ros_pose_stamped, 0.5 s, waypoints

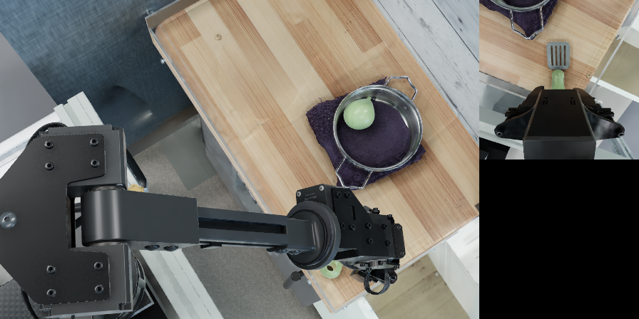R 226 -106 52, -1 0 -100, 44 -90 0, 39. Camera 98 -118 770, 12 21 -97, 86 -51 0
pose: {position: {x: 0.2261, y: -0.1059, z: 0.0524}, orientation: {x: 0.975, y: 0.223, z: -0.004, w: 0.001}}
gripper: {position: 0.0388}

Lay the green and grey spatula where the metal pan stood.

pose: {position: {x: 0.2271, y: -0.1042, z: 0.0244}, orientation: {x: 0.974, y: 0.224, z: -0.006, w: 0.000}}
gripper: {position: 0.0400}
